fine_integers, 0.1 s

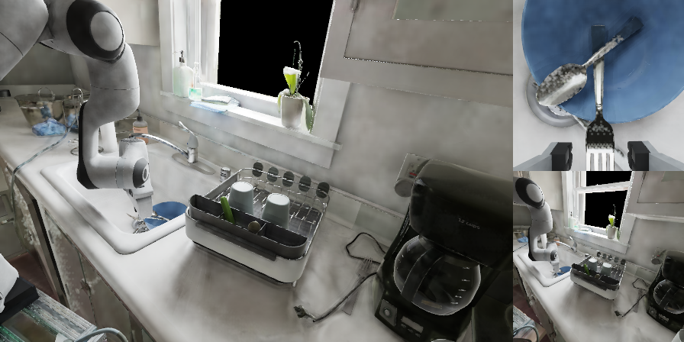R 454 48 -90, 0 1 -100, -47 -88 0, 41. Camera -109 -597 496, 85 31 -43, 39 -91 12
45427,4803,-9005,-30413,7659,37,4141

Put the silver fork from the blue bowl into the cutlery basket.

45534,4813,-10680,-30455,7574,-17,4148
